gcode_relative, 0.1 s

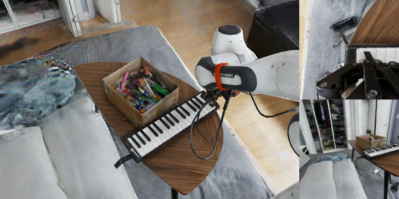R 455 -139 62, -3 1 -100, -7 100 1, 0. Camera -15 459 973, 52 -35 -78, -55 -84 1

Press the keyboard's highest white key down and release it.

G91 G1 X0.2 Y-0.2 Z-3.1
